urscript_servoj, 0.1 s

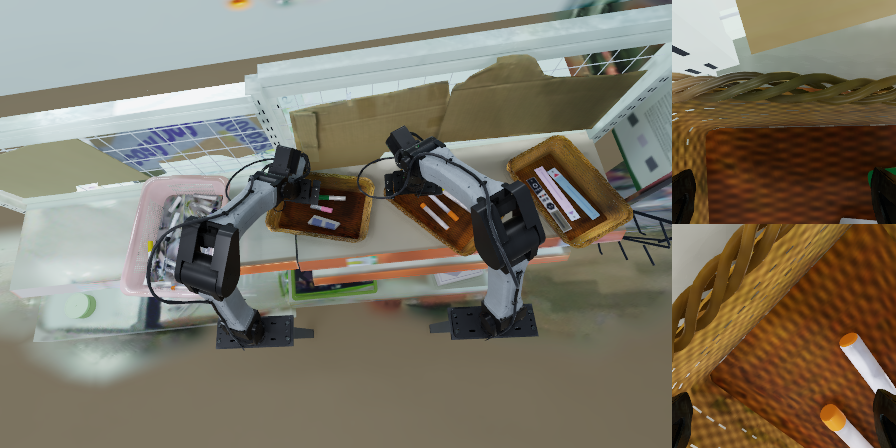R joints 27 116 86 -55 3 26, 358 -139 45, 9 -1 -100, 0 -100 1, 98. L joints -19 108 67 -28 -2 -7, 392 179 36, 36 -9 -93, -22 -98 1, 98. Camera -24 -4 957, 31 8 -95, -4 -99 -10
servoj([0.4646, 2.0292, 1.4947, -0.9627, 0.0477, 0.4606]) # right
rq_move(0) # right
servoj([-0.3336, 1.8796, 1.1684, -0.4853, -0.0327, -0.1143]) # left
rq_move(0) # left

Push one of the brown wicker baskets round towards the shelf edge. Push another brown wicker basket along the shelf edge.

servoj([0.5506, 2.0051, 1.4539, -0.9775, 0.0319, 0.5720]) # right
servoj([-0.2328, 1.8128, 1.1055, -0.4882, -0.0518, -0.1363]) # left
